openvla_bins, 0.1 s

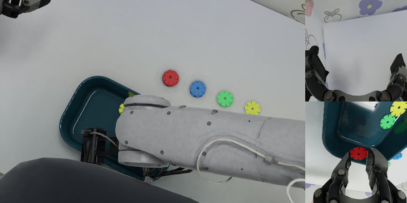R -6 90 938, 1 18 98, 5 -98 18, 30. L -236 -228 851, 48 -55 69, 80 59 -9, 121. Camera 1037, 0 -18 -98

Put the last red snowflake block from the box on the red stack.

128 129 129 128 128 128 49 128 128 128 128 128 128 255
